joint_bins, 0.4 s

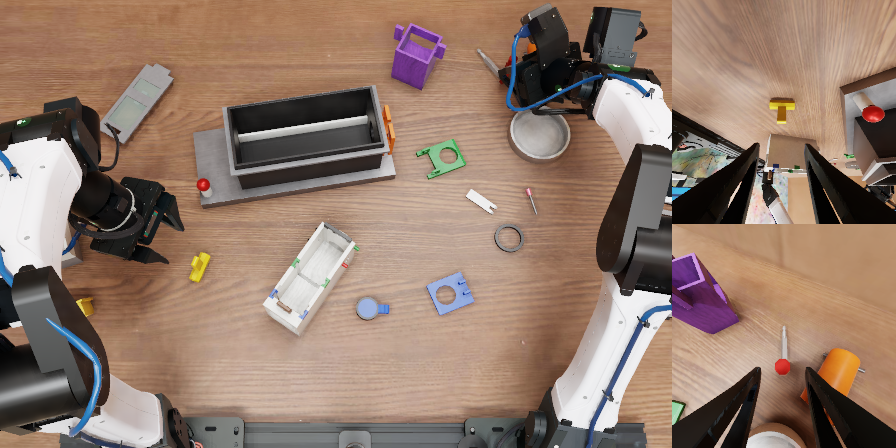R joints -9 131 94 -18 -28 -31, 564 -259 57, 59 38 -71, 53 -85 -2, 46. L joints 13 99 71 -76 20 -55, 260 254 103, -13 -39 -91, 95 -32 0, 46. Camera 28 35 895, 31 -1 -95, 0 -100 1

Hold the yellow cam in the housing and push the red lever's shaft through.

128 128 128 128 128 128 124 128 128 128 128 128 128 124
